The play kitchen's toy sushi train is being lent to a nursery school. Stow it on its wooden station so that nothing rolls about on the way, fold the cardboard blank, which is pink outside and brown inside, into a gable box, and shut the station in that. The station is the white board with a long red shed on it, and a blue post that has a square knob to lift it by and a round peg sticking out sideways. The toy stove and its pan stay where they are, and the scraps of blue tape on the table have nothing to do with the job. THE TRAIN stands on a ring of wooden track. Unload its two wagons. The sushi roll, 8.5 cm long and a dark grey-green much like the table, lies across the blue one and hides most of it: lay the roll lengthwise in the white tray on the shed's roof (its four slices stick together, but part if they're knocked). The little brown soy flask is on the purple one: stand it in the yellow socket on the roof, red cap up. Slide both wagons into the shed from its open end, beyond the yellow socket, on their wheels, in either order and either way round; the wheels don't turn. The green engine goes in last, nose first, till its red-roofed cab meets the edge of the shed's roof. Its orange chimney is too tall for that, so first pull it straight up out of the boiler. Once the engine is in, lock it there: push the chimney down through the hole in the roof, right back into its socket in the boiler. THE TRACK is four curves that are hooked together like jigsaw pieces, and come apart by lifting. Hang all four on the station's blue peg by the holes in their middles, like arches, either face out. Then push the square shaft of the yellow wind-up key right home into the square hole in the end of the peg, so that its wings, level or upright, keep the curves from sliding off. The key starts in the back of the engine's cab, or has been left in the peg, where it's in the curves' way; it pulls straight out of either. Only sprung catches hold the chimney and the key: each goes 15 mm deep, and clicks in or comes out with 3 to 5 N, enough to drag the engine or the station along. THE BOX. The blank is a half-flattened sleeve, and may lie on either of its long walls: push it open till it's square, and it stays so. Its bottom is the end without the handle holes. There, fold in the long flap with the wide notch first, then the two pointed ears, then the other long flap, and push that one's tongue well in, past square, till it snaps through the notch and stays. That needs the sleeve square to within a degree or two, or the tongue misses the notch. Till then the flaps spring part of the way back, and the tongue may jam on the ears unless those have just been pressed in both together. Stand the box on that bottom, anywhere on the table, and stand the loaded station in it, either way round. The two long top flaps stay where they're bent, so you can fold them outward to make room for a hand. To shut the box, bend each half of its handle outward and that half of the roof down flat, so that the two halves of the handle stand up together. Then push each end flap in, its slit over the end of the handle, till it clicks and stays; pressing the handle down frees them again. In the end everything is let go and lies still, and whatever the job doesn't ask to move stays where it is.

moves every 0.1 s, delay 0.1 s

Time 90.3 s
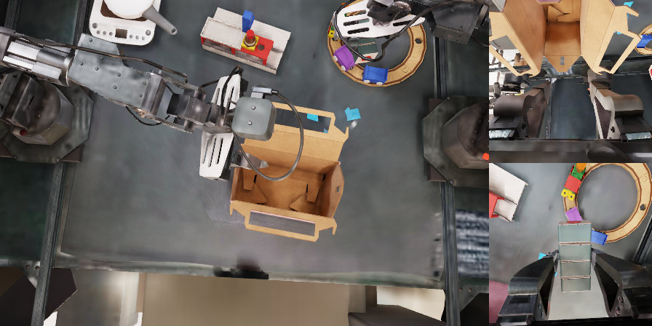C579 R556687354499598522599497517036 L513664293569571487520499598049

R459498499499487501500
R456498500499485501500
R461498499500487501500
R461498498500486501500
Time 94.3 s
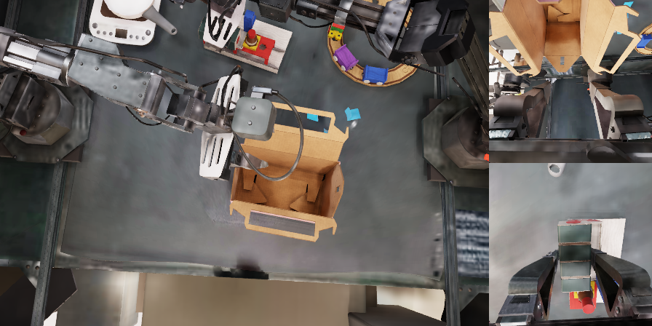C579 R487712368477597509536499593036 L513664293569571487520499598049

R502490508
R502490507
R502491507
R500491504
R499492501
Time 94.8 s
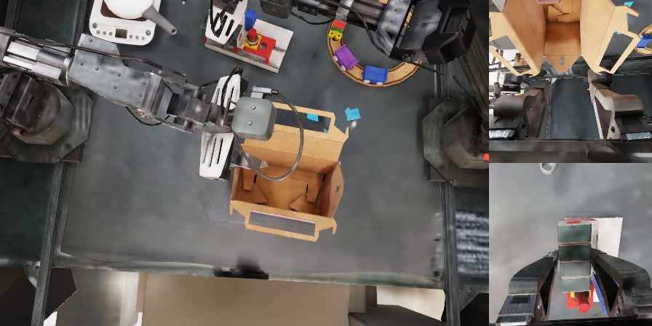C579 R489711370478597509537499593036 L513664293569571487520499598049

R496493495
R496496493
R497497494
R497498494
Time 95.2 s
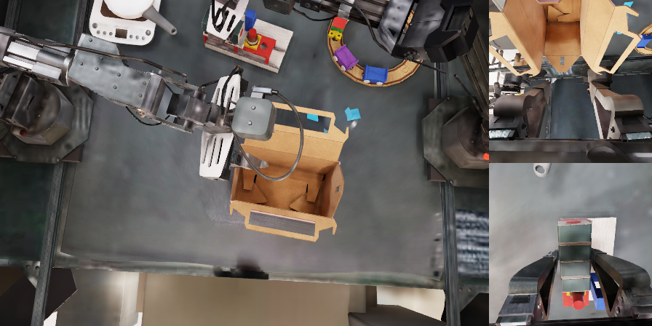C579 R489710372477597510537499593036 L513664293569571487520499598049

R498499495
R498500497
hold
hold
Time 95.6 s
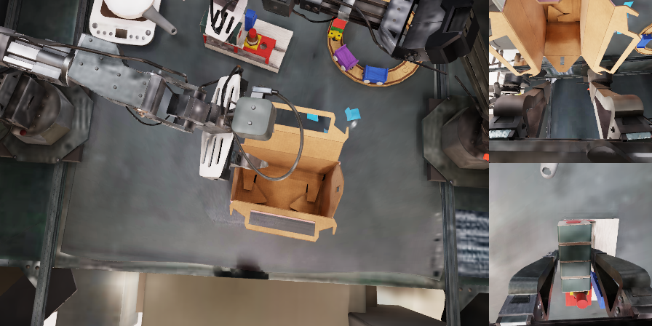C579 R488709370477597510537499593036 L513664293569571487520499598049

hold
R501501503501501501500
R503502505
R503501505
R505501506501501500500
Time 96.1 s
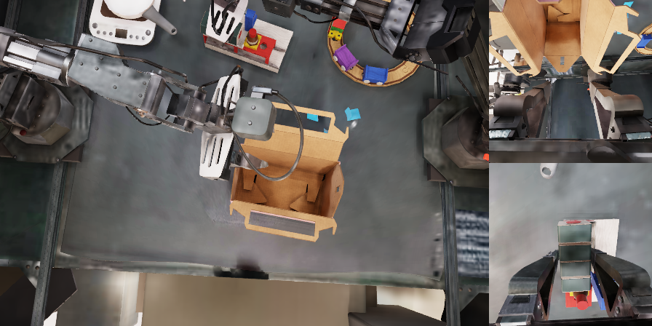C579 R488710370476597510537499593036 L513664293569571487520499598049

R507502507502501499500
R507502507
R505501506
R503501504
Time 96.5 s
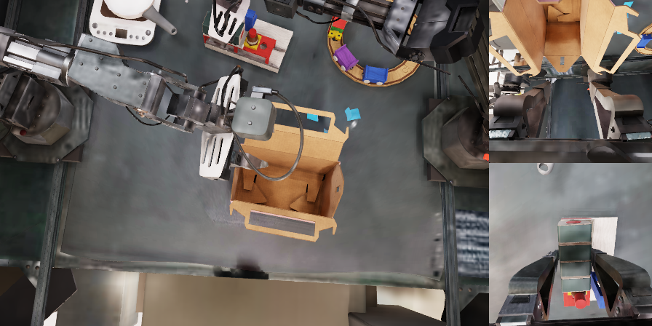C579 R489710371476596512536498593036 L513664293569571487520499598049

R503501505
R502500504
R502500503
R502500503
R502501503
R501501502
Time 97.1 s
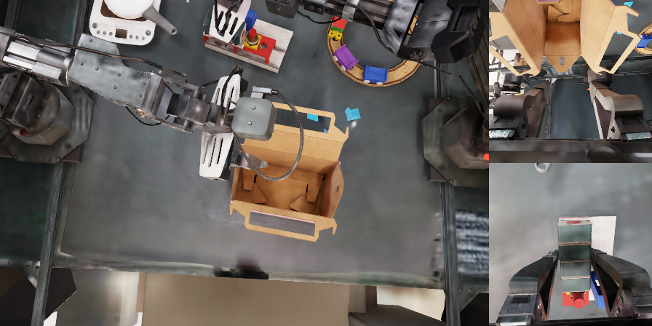C579 R490710371477596512537497593036 L513664293569571487520499598049

hold
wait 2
R500501500
R501502501
R502506501
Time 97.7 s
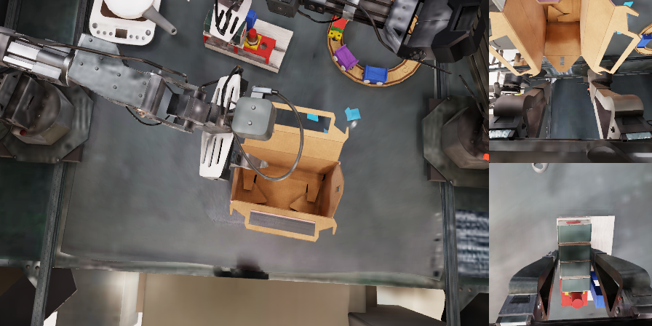C579 R490711372477596512537497593036 L513664293569571487520499598049

R502507501
R501508501499500499500
R500508501
R500504501
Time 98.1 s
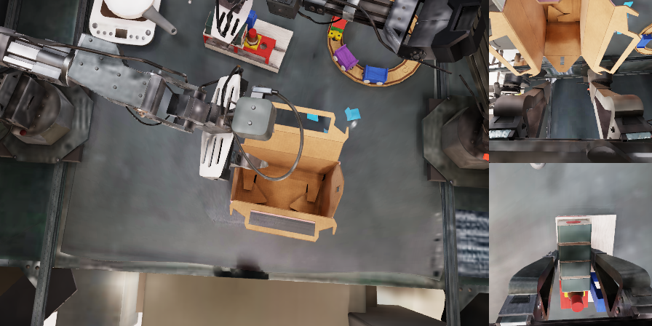C579 R491712372477597512537497593036 L513664293569571487520499598049

R500501501500500501500
R500502501
hold
hold
hold
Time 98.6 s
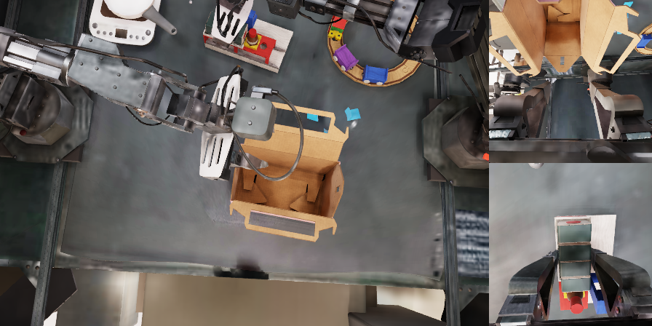C579 R491713372477596512537497593036 L513664293569571487520499598049

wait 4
R500500500500500500515
R500500500500500500515
R500500500500500500509
hold
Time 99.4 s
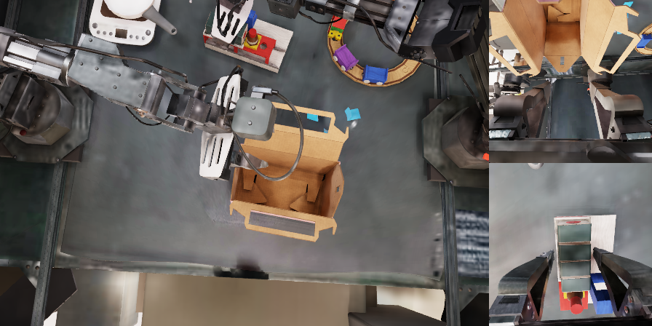C579 R491713372476596512538498593050 L513664293569571487520499598049

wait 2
R504488498
R507477497500500499500
R506468497
R503466499501501501500
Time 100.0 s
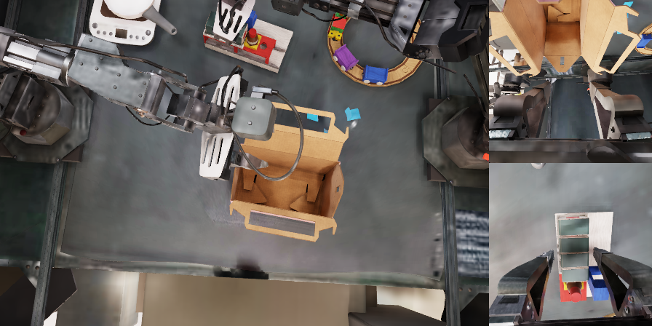C579 R492708371477597512537498593050 L513664293569571487520499598049

R509464499501505502500
R516463499502509502500
R527470498502511502500
R534480496502510502500
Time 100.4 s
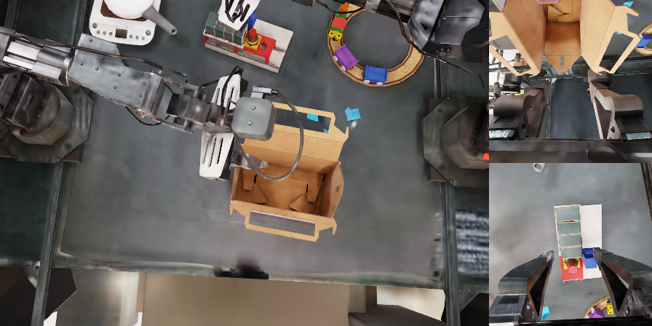C579 R497696370476596515544497590050 L513664293569571487520499598049

R533485497502509502500
R535493497501509501500
R538500495501509500500
R540503494501509500500
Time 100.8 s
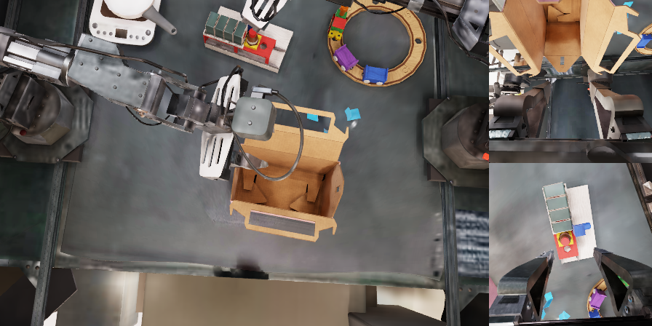C579 R509689368475595519553497584050 L513664293569571487520499598049

R540505494500509499500
R541506495500508499500
R541507495500508499500
R542508494500509499500
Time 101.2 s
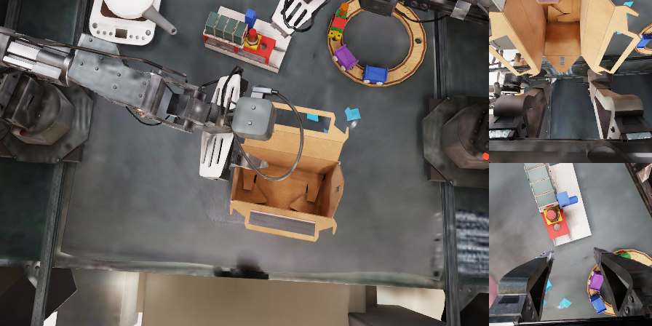C579 R523688366476595522562497579050 L513664293569571487520499598049

R542509493500508499500
R541509494500508499500
R541510495500508500500
R541512495500508500500
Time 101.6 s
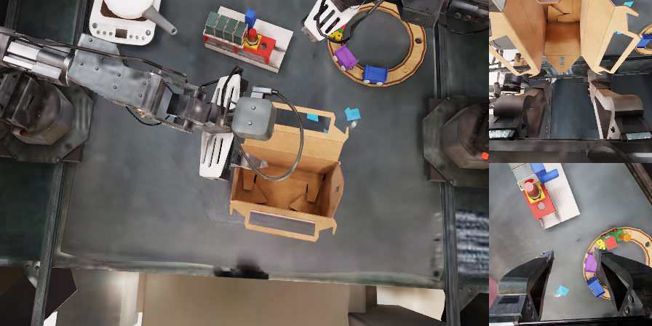C579 R538688363477594525569498572050 L513664293569571487520499598049

R539512495500508500500
R535521495500507499500
R533530495500507498500
R531534496499506498500
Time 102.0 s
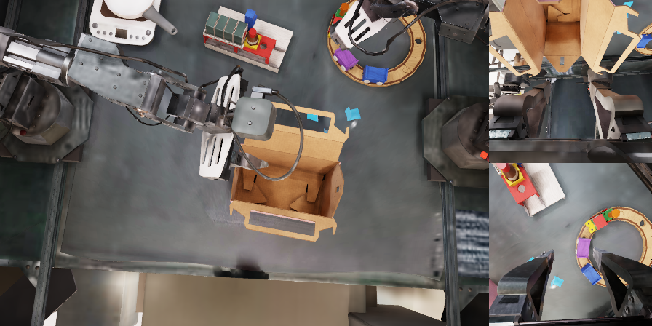C579 R551691360476593529576499565050 L513664293569571487520499598049

R524539497499506498500
R518543498498506498500
R513543498499505497500
R511539497498504497500
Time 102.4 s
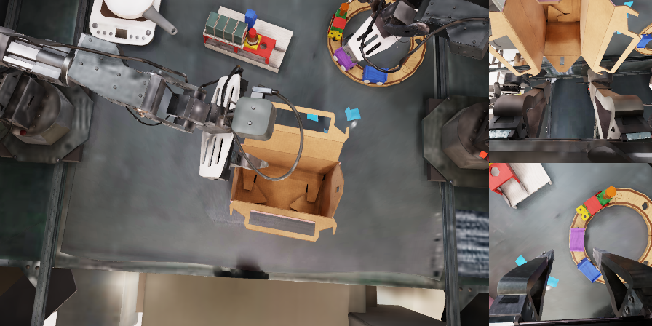C579 R559701359477592530580501559050 L513664293569571487520499598049

R507530497498502496500
R507528498498501496500
R506527498498501496500
R506527498498501496500
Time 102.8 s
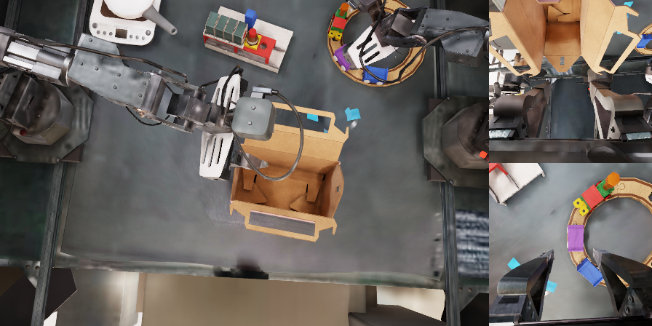C579 R561707358477592531582501557050 L513664293569571487520499598049

R506524498497501495500
R506523498497501495500
R506522498497501495500
R505521497498501496500
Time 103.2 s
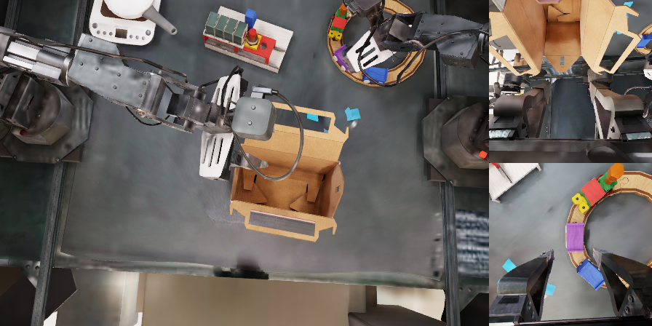C579 R562711358478593530582501557050 L513664293569571487520499598049

R506521498498501496500
R506519497498500496500
R505517498498500496500
R504514498498500496500
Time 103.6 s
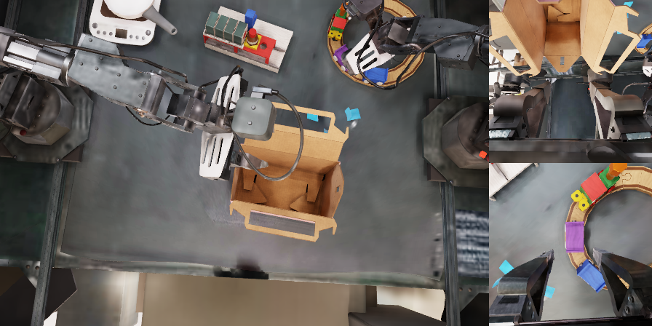C579 R562714358478593530583502556050 L513664293569571487520499598049

R504513498498500496500
R504514498498500495500
R505513498498500495500
R503509499498500497500
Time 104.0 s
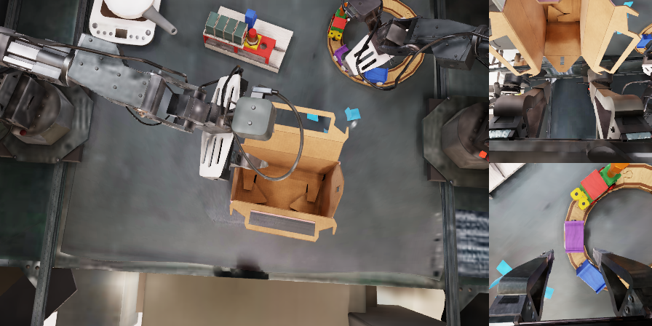C579 R562715358479593530583501556050 L513664293569571487520499598049

R502505499
R502504499
hold
hold
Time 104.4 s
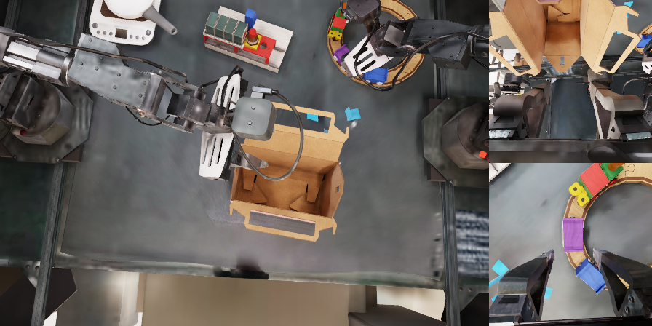C579 R563717358481594528583500556050 L513664293569571487520499598049

hold
hold
hold
hold
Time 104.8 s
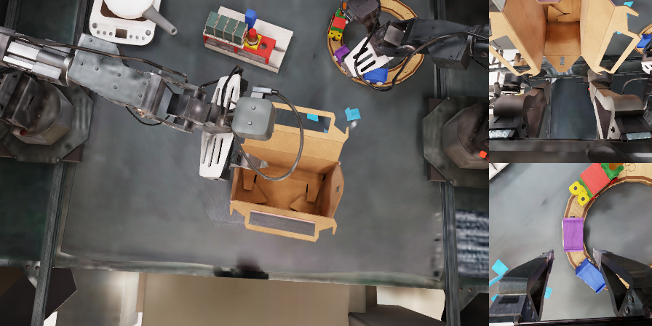C579 R563717357481594528583500556050 L513664293569571487520499598049

hold
R496507504501500501500
R492515508502500502500
R493519508
R496519507500500500500
R499515504
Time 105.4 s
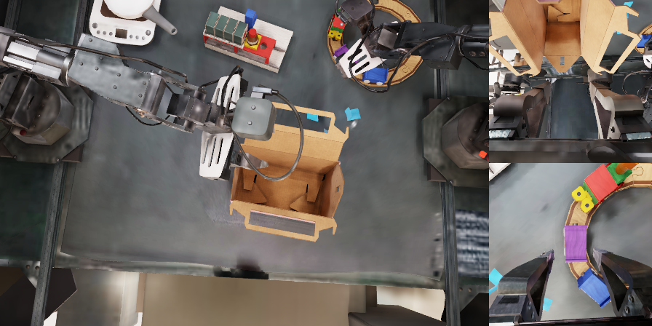C579 R561722359480593529582500557050 L513664293569571487520499598049

R501509502499501499500
R501504501
hold
hold
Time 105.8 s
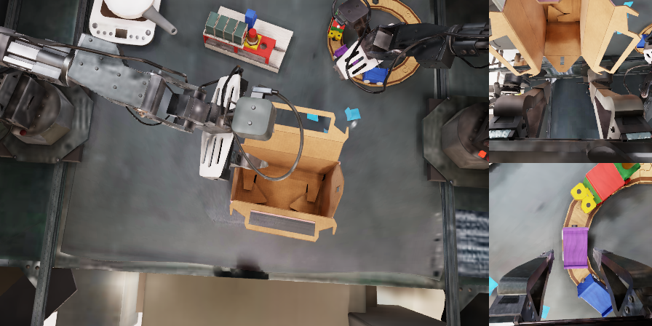C579 R561726360481594528582500557050 L513664293569571487520499598049

hold
R500500500500501500470
R500499501500500500470
R500499500500500500483
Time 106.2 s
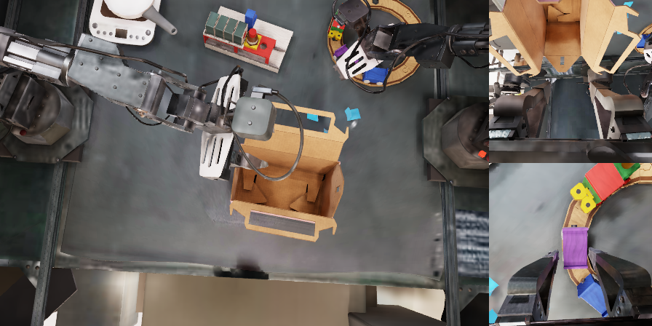C579 R561726360481594528583500556035 L513664293569571487520499598049

R500500500500500500489
R500499501500500500489
R500500501500500500489
R498489501
R496477501
R492464499500498501490
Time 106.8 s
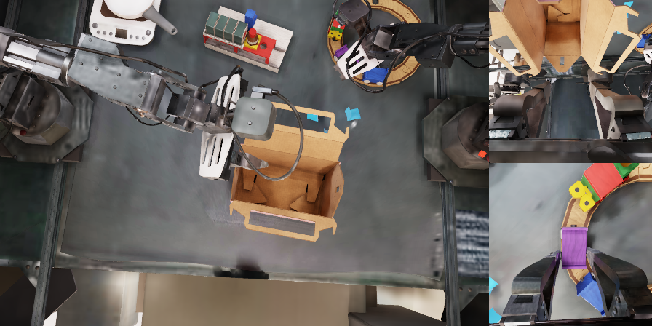C579 R562725360482594527583499556032 L513664293569571487520499598049

R487456497501495503490
R475471494500488503490
R463488492500481503490
R457498490500478502490
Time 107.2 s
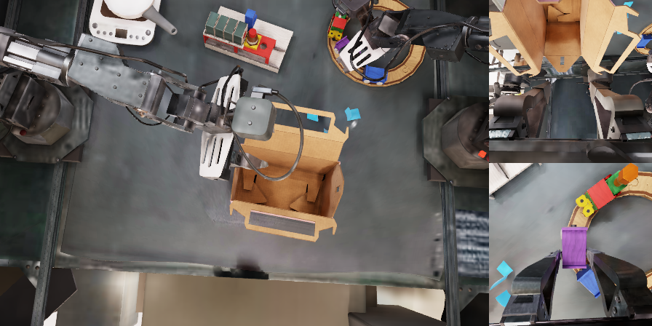C579 R558715359480594526578500563032 L513664293569571487520499598049

R457500490500477502490
R457499490500478502490
R458498490500478503490
R470498492500486503490
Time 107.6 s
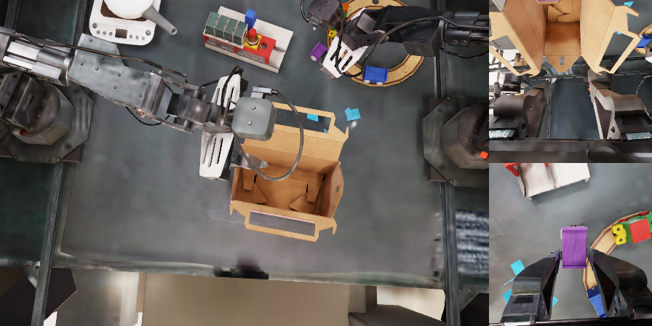C579 R546716357473595519557500582032 L513664293569571487520499598049

R473498494501488503490
R472499495501487503490
R471499495502487503490
R476498495501490503490
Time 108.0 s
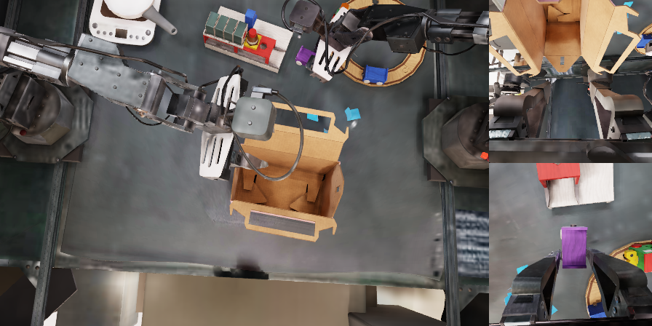C579 R538717356470594515543500590032 L513664293569571487520499598049

R483500497501494502490
R488503499500498502490
R490504500
R491503500
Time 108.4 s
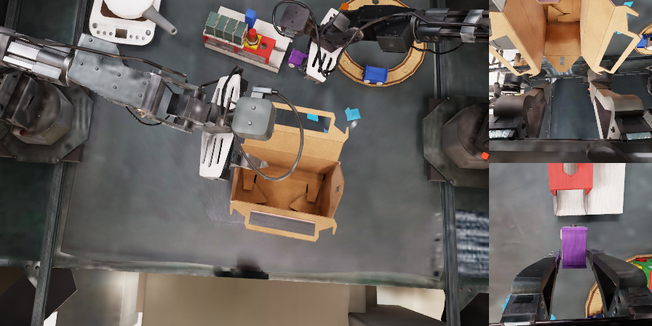C579 R535719356469594513539500592032 L513664293569571487520499598049

R491503500501499501490
R492503500
R492503501
R492500501
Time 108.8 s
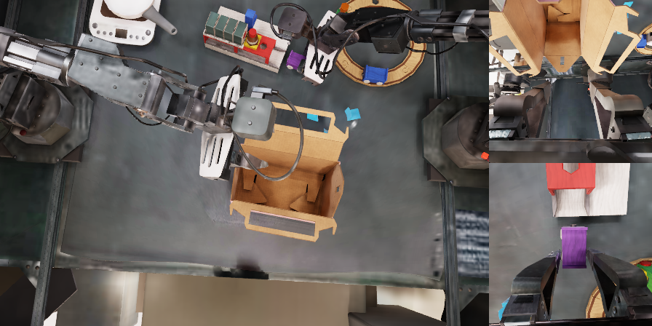C579 R534722356470594513538500592032 L513664293569571487520499598049

R492497500
R493495499
R493495499
R492495499
R493496499
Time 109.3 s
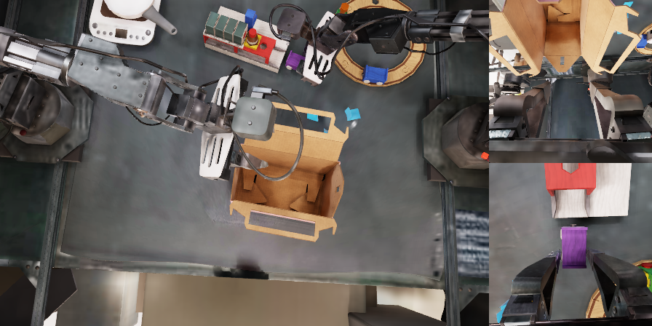C579 R534723356470594513538500592032 L513664293569571487520499598049

R494496499
R496497498
R497498499
R498499499
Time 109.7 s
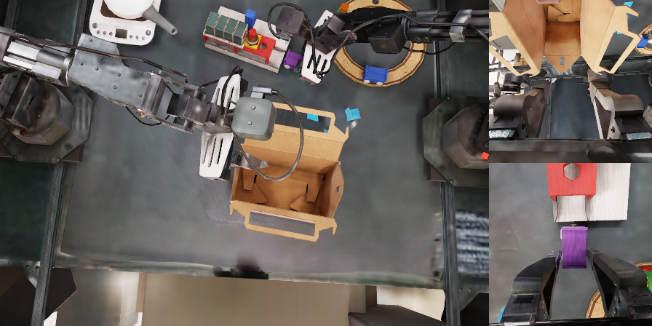C579 R533722356469594513538500593032 L513664293569571487520499598049

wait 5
R499500502
R498499504499499499490
R495500503
R493501502
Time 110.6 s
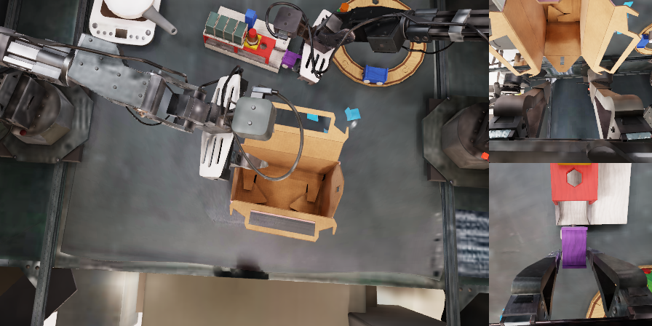C579 R531721356468594513537500593032 L513664293569571487520499598049

R492502502
R491502503
R489502504
R488501504
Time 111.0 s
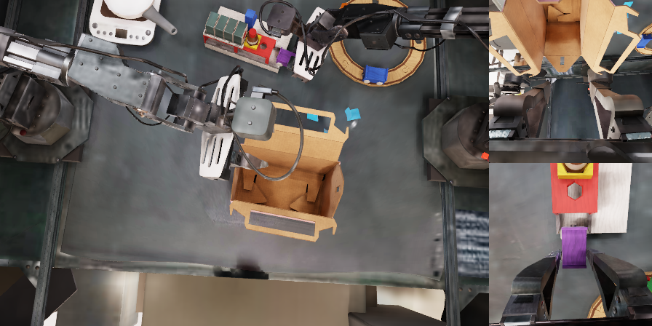C579 R528721358468594512537500593032 L513664293569571487520499598049

R488501504
R488501503
R492501503
R493500502
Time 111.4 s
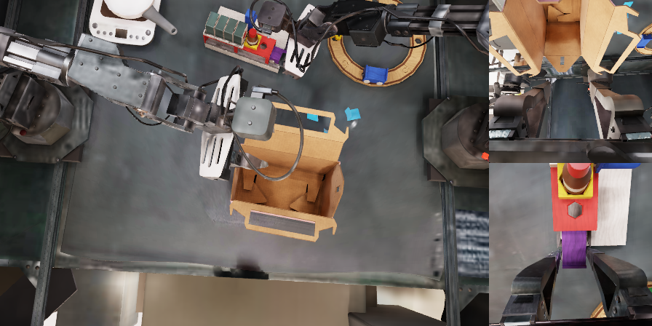C579 R524721359468594512537500593032 L513664293569571487520499598049

R494501502
R493501502500499500490
R495501501
R495501502
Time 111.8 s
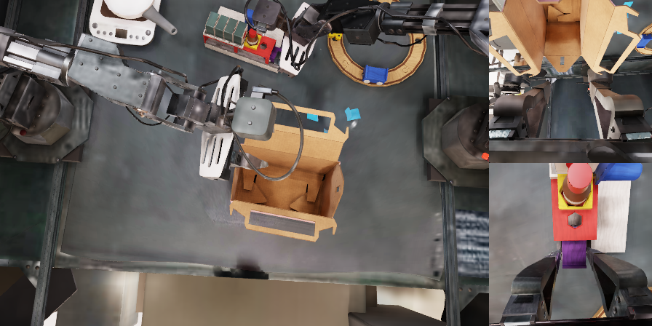C579 R521722360468594512537500593032 L513664293569571487520499598049

R494502503
R496502502
R498501500
hold
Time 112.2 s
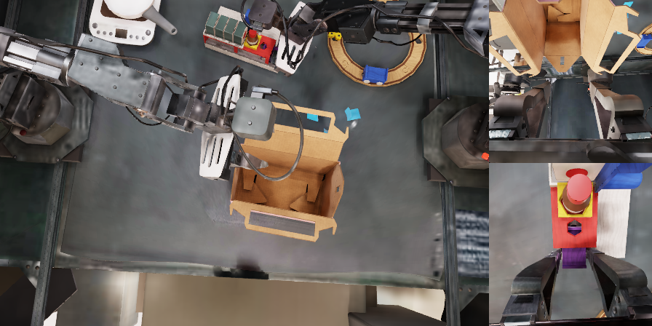C579 R520722361468594512536500593032 L513664293569571487520499598049

hold
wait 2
R500500500500500500514
R500500500501500500513
R500500500501500500509
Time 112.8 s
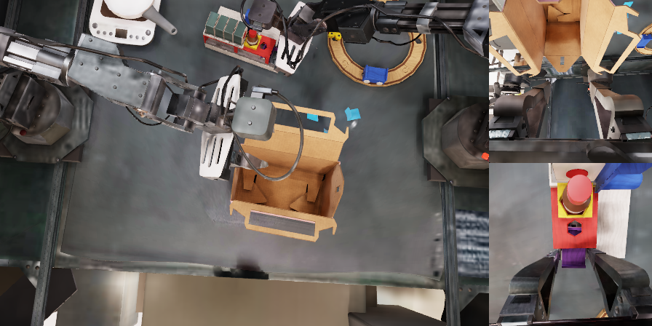C579 R520722361468594512536500593039 L513664293569571487520499598049

hold
hold
hold
R509490500499501499500
